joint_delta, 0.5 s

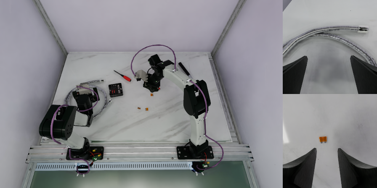R joints 27 119 100 -54 -20 -56, 383 -72 73, 7 42 -90, 100 -8 4, 42. L joints -4 90 13 64 -19 -1, 356 335 63, 94 26 -21, 25 -97 -6, 84. Camera -169 5 945, 50 -1 -86, -1 -100 1

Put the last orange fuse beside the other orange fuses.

R491500479498458469501
